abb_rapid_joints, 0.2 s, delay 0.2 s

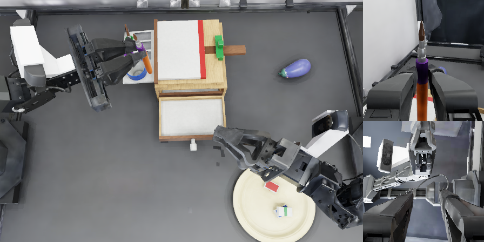R joints 25 1 47 65 -69 49, 3 -51 235, 55 84 0, 5 -4 -100, 27. L joints 20 -11 60 1 -52 3, 145 86 248, 35 -93 5, -93 -36 -6, 11. Camera -116 8 679, 30 1 -95, -1 -100 -1
T_ROB_R: MoveAbsJ [24.8,0.9,47.2,65.2,-68.8,48.9], vmax, fine, tool0;
T_ROB_R: g_MoveTo 26.9;
T_ROB_L: MoveAbsJ [20.5,-11.0,59.7,0.6,-51.7,3.0], vmax, fine, tool0;
T_ROB_L: g_MoveTo 10.9;

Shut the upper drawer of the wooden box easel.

T_ROB_R: MoveAbsJ [25.1,0.6,47.0,65.3,-69.4,11.7], vmax, fine, tool0;
T_ROB_R: g_MoveTo 27.6;
T_ROB_L: MoveAbsJ [39.4,-9.6,58.1,28.1,-52.1,-16.2], vmax, fine, tool0;
T_ROB_L: g_MoveTo 0.3;
